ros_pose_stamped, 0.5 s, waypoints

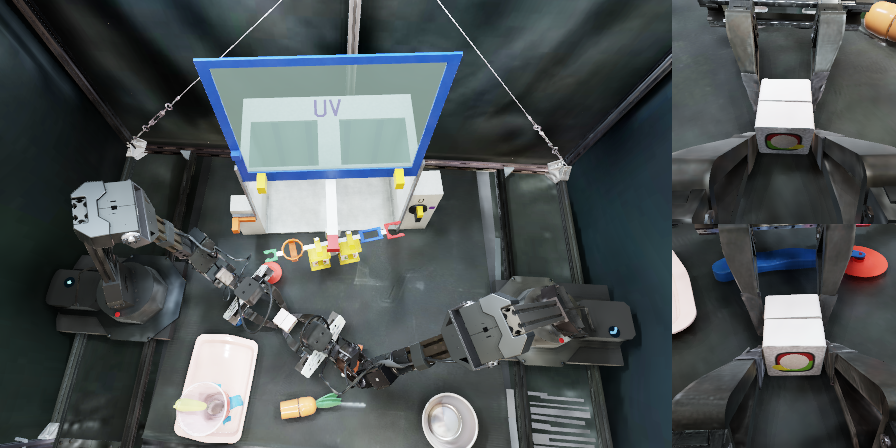R -42 105 17, 48 81 -33, 86 -51 -1, 36. L -23 135 15, -44 -73 -52, -86 51 2, 36. Camera -192 -4 1000, 39 2 -92, 6 -100 1
right_pose: {position: {x: -0.0420, y: 0.1047, z: 0.0175}, orientation: {x: -0.712, y: -0.401, z: -0.500, w: 0.287}}
right_gripper: {position: 0.0363}
left_pose: {position: {x: -0.0235, y: 0.1348, z: 0.0147}, orientation: {x: 0.437, y: -0.754, z: 0.237, w: 0.429}}
left_gripper: {position: 0.0364}

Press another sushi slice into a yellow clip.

right_pose: {position: {x: -0.0553, y: 0.0830, z: 0.0388}, orientation: {x: -0.710, y: -0.399, z: -0.501, w: 0.293}}
right_gripper: {position: 0.0000}
left_pose: {position: {x: -0.0238, y: 0.1331, z: 0.0154}, orientation: {x: 0.432, y: -0.757, z: 0.240, w: 0.428}}
left_gripper: {position: 0.0000}
